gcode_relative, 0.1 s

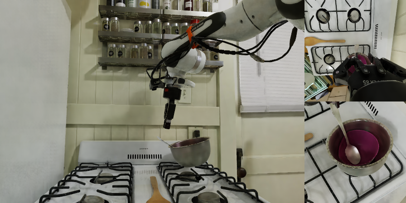R 690 0 182, 11 13 -99, 84 -54 2, 44. Camera 47 529 209, 81 -58 9, -58 -82 0

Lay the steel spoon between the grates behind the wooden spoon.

G91 G1 X0.2 Y0.5 Z-2.9 A0.8 B-0.1 C-0.5 S44.0
